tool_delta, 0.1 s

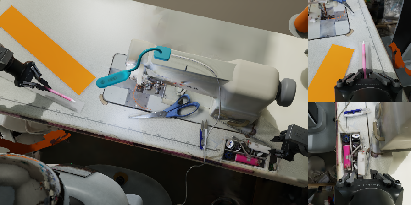R 368 1205 164, -26 96 10, 32 -1 95, 31. L -349 1228 356, 55 79 -26, -43 0 -90, 8. Camera 1267, 0 97 25, 100 0 0

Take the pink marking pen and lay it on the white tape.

R493494512502499499501 L487500515500500500492
